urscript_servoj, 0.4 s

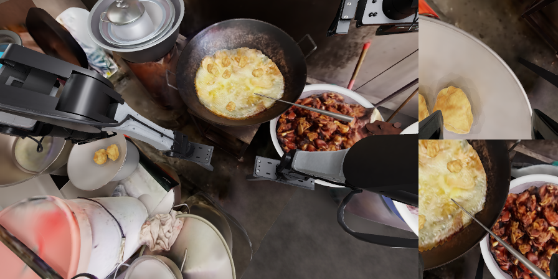R joints -7 79 97 -78 -7 -12, 304 -209 542, 50 6 -87, 11 -99 0, 98. L joints 100 102 77 -63 11 75, -23 522 329, 19 6 -98, 42 -91 3, 70. Camera -84 4 798, 26 19 -95, 24 -96 -12
servoj([-0.1251, 1.3779, 1.6851, -1.3644, -0.1189, -0.2049]) # right
rq_move(1) # right
servoj([1.7421, 1.7840, 1.3368, -1.0964, 0.2001, 1.3033]) # left
rq_move(74) # left

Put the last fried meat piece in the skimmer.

rq_move(0) # right
servoj([1.6053, 1.6086, 1.2360, -1.1220, 0.1894, 1.1945]) # left
rq_move(65) # left
